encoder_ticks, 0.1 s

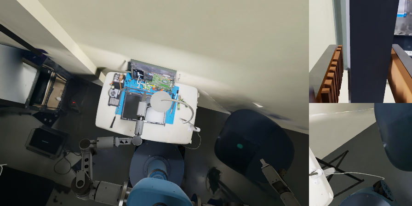R joints 63 9 -114 -71 -115 -104, 294 -485 406, 54 1 -84, -52 -79 -33, 68. L joints 30 68 -95 23 77 -7, 561 204 212, 99 6 -11, -11 -1 -99, 23. Camera 345 94 1329, 16 3 -99, 21 -98 0
2769,2153,747,1237,737,863,68,2384,2817,966,2314,2929,1965,23

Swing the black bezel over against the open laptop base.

2769,2153,747,1237,737,863,68,2452,2836,1067,2518,2892,1875,24
